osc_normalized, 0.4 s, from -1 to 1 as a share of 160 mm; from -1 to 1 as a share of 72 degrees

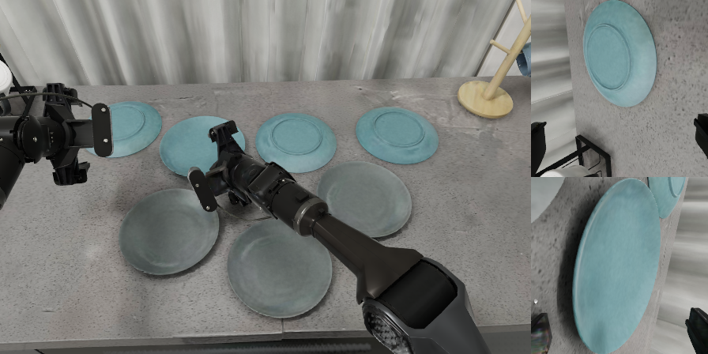R 535 66 61, 74 42 -52, 45 25 86, 98. L 521 308 151, 73 4 -68, -68 -4 -73, 98. Camera 13 -5 657, 62 -2 -78, -3 -100 0

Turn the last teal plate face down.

[0.069, 0.036, -0.035, 0.000, -0.001, -0.001, -1.00, 0.000, 0.000, 0.000, 0.000, 0.000, 0.000, -1.00]
